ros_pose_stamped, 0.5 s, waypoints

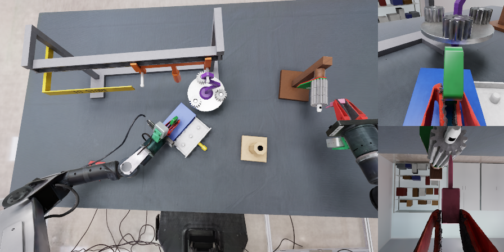R 420 -368 258, 90 1 -44, -2 100 -3, 15. L 421 84 67, 72 -65 -24, -67 -74 -1, 10. Camera 304 -8 717, 15 7 -99, -2 -100 -7
right_pose: {position: {x: 0.4200, y: -0.3684, z: 0.2583}, orientation: {x: -0.015, y: 0.850, z: -0.006, w: 0.527}}
right_gripper: {position: 0.0149}
left_pose: {position: {x: 0.4206, y: 0.0838, z: 0.0670}, orientation: {x: 0.732, y: -0.286, z: 0.577, w: 0.221}}
left_gripper: {position: 0.0099}

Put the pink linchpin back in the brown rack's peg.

right_pose: {position: {x: 0.4226, y: -0.3696, z: 0.2425}, orientation: {x: -0.007, y: 0.843, z: 0.006, w: 0.538}}
right_gripper: {position: 0.0000}
left_pose: {position: {x: 0.4198, y: 0.0832, z: 0.0668}, orientation: {x: 0.732, y: -0.287, z: 0.576, w: 0.223}}
left_gripper: {position: 0.0000}
